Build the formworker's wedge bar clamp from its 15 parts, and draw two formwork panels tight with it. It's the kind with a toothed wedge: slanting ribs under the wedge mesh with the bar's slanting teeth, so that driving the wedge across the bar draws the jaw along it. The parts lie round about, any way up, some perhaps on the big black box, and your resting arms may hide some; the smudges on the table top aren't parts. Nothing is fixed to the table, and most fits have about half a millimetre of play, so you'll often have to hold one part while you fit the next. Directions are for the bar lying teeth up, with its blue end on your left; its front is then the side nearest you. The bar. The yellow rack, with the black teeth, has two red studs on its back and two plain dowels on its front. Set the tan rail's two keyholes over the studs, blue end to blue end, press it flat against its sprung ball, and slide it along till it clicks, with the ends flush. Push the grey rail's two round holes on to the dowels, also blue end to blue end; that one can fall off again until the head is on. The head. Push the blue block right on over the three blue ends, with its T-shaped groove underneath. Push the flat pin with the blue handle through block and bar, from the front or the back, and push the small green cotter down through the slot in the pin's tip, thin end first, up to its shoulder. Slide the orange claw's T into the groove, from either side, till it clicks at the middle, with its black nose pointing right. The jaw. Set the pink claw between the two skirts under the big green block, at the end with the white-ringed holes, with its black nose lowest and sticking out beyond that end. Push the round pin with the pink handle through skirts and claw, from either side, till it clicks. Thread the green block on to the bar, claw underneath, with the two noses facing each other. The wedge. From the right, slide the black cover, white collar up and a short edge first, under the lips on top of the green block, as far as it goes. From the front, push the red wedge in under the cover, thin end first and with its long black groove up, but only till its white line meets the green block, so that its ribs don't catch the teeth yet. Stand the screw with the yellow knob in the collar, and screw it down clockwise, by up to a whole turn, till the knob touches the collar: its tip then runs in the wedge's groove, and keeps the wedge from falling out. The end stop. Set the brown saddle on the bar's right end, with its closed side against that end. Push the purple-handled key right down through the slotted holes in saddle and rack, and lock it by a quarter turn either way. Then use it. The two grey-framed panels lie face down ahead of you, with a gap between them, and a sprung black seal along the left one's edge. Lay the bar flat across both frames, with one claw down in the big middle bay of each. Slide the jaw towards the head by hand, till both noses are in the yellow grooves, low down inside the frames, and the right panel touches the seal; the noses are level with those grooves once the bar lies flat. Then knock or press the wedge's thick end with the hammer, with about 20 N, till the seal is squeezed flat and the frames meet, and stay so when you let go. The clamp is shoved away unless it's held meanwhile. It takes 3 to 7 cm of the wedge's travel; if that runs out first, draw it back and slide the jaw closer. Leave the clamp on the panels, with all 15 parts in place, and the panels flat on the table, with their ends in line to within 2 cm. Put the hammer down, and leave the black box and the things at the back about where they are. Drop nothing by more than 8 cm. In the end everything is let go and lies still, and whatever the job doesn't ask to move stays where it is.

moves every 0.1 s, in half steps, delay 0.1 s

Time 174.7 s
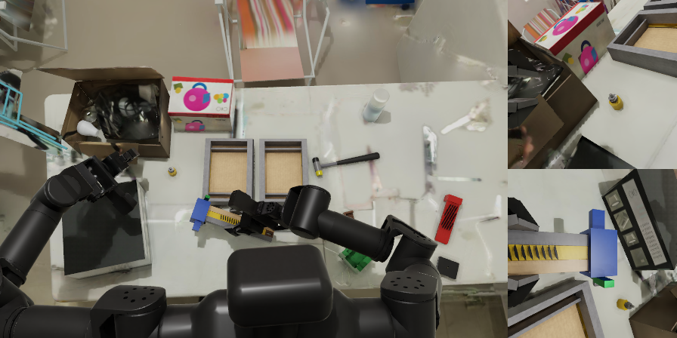C571 R476805313431572507523512597050e588747276 L404781359525574562422554467025e377702252

R475516500511478497490 L453508495489506519500
R468520501514470496490 L445522484484512525500
R476512498509480496490 L458512493490506518500
R480520503508484498490e477500513 L465516490490506518500
R477538501511478497490 L454532475482512524500
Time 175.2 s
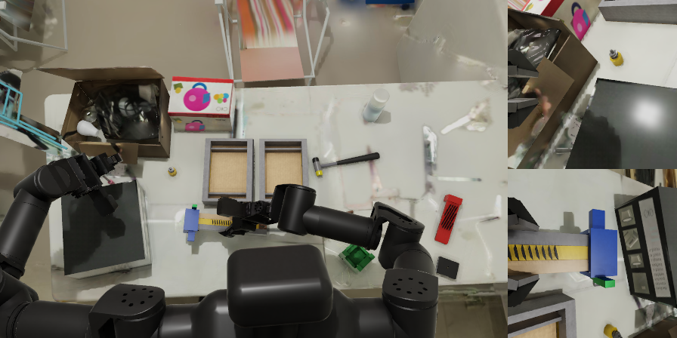C571 R471809313433574499503503600050e582744284 L392785356514584552411534469025e378703255

R481528497507486499490 L467520485487508516500
R491520500 L474516488491506513500
R496524503 L469524481488510518500
R498528499 L470526479486508517500e508518514
R496516495 L484512491493504510500e507516508
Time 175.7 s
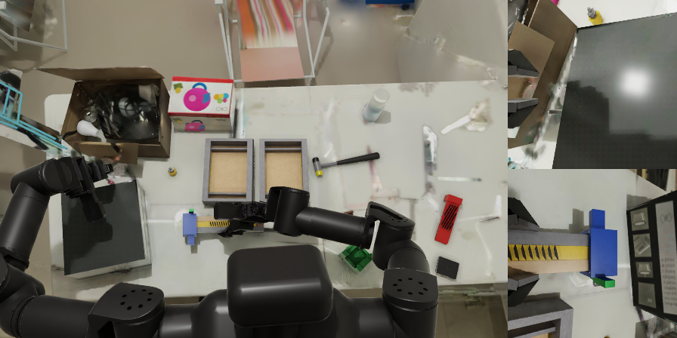C571 R468817313434575497495499600050e578745285 L383792350503592540404514474025e379705258

R495504497500500500515 L489510494494504506500
R496500498500500500515 L484512491493504508500
R496500498500500500513 L486512492493504508500
L488510493494504506500
L489508494495502504500
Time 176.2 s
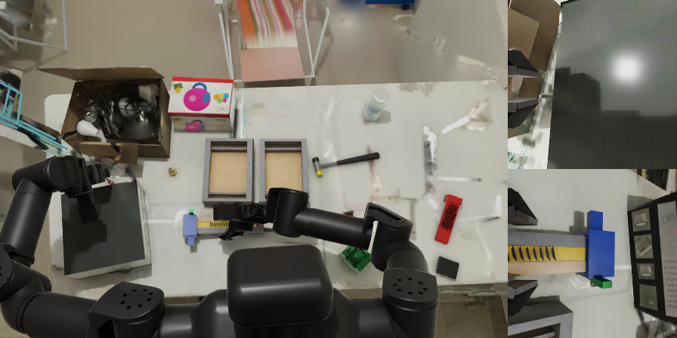C571 R468818313433575497495499600063e578745284 L379795348497594534403505477025e381707260

L489508494497502505500
L492508493496502507500
L492508493494504506500
L495506497
L496502498
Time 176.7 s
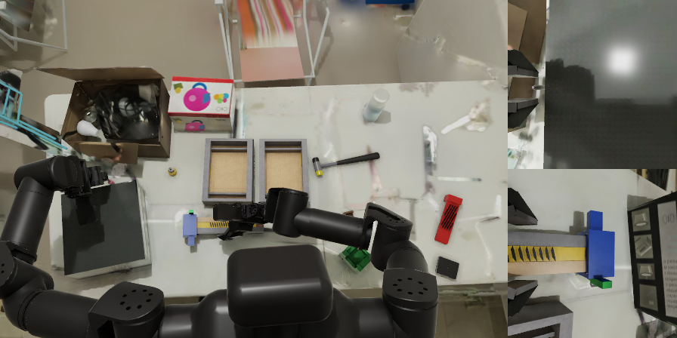C571 R468818313434575497495499600063e578745284 L377797346494595531402500480025e382708262

hold
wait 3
R521478500 L501520507
R541454500 L500538516
R552444505 L502546517
R528464506 L499538515
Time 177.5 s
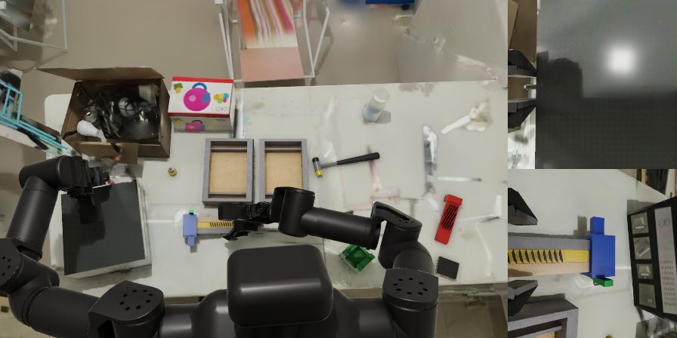C571 R473812312434575497495499600063e583744284 L377802348494595530402500480025e383711264

R509488505 L498536512
L498520508500500500475
L500506504500500500475
L498498504500500500486
L500500500500500500494
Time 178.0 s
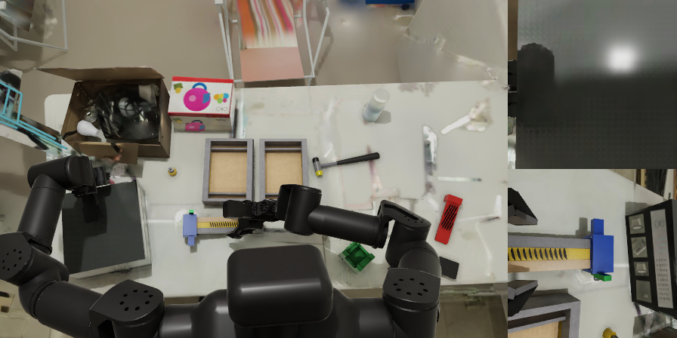C571 R475810313434575498495499600063e586742284 L376807349494595530402500480007e386714267

L500500500500500500494
L500500500500500500494
L499476502
L499456502
L497450505
L500470504
L500476504
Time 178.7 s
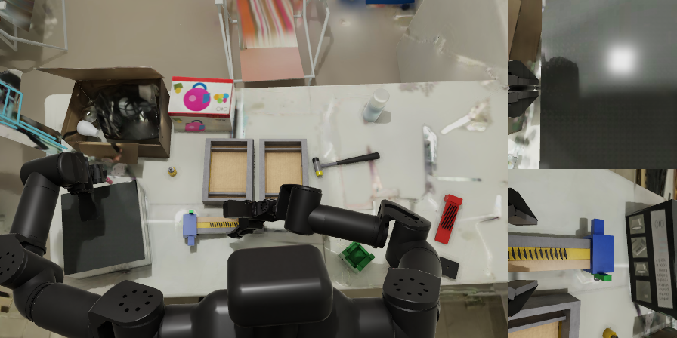C571 R475809313434575497495499600063e586742284 L376801349494595530402500480007e384711266

L501476503
L498474504
L499478502
L499482502
L500482504
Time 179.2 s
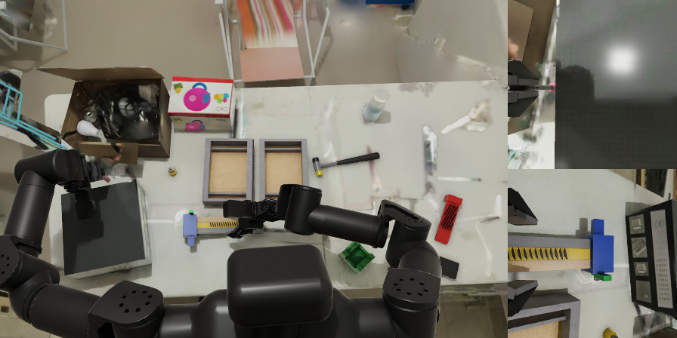C571 R475809313434575497495499600063e586742284 L376796349494595530402500480007e383709265

L501484503
L499482502
L499486502
L498490504
L501496503
